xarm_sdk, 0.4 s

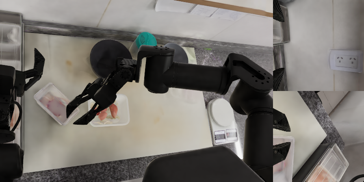R 276 65 113, -42 52 -74, 70 70 10, 26. L 491 223 208, 96 -14 -24, -14 -99 1, 95. Camera 153 204 894, 24 -43 -87, -12 -90 41
right.set_servo_cartesian([276.3, 65.1, 112.7, 172.5, -41.7, 140.0])
right.set_gripper_position(233)
left.set_servo_cartesian([491.3, 223.1, 208.1, 176.9, -76.2, -5.2])
left.set_gripper_position(850)

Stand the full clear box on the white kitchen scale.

right.set_servo_cartesian([270.4, 68.5, 119.5, 169.9, -42.2, 143.6])
right.set_gripper_position(236)
